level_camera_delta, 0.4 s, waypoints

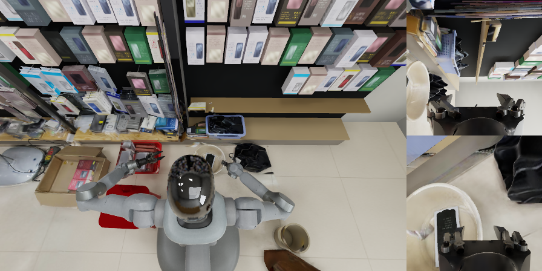R 188 1461 534, -13 87 47, 86 34 -39, 58. L -285 1223 518, 92 1 40, 1 -100 0, 88. Camera 1587, 0 88 48, 100 0 0

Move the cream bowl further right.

R488534502500500500472 L500500500500500500501
